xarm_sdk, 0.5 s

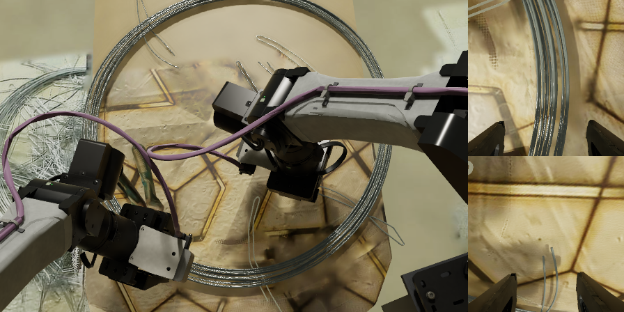R 213 -119 37, -12 -12 -99, 79 -61 -2, 39. L 170 112 44, -27 -42 -87, -81 59 -3, 56. Camera 1 -1 852, 33 -3 -94, -31 -95 -8
right.set_servo_cartesian([212.9, -119.3, 36.5, -178.9, 9.5, 52.5])
right.set_gripper_position(370)
left.set_servo_cartesian([170.0, 112.5, 43.7, -177.8, -29.9, -127.1])
left.set_gripper_position(528)

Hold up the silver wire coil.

right.set_servo_cartesian([207.4, -129.8, 34.3, -179.7, 13.0, 53.4])
right.set_gripper_position(362)
left.set_servo_cartesian([162.0, 112.5, 42.4, -180.1, -31.5, -125.9])
left.set_gripper_position(515)
